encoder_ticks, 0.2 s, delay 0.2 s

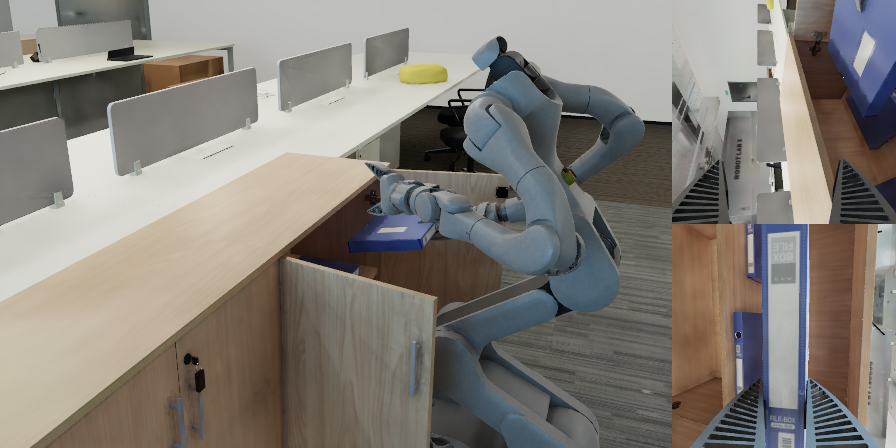R joints -134 -22 11 -129 -66 -6 -24, 246 -337 293, 94 -2 -34, 34 0 94, 44. L joints 107 40 5 -159 73 -4 -13, 327 -30 508, 72 -68 -14, -11 10 -99, 118. Camera -249 1665 1056, 35 -87 -34, -93 -37 0
528,1794,2171,581,1301,1976,1774,44,3263,2506,2105,237,2882,2004,1900,118

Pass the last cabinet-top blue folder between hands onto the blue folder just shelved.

802,1740,2118,807,1336,2008,1806,0,3260,2504,2104,239,2882,2003,1897,120
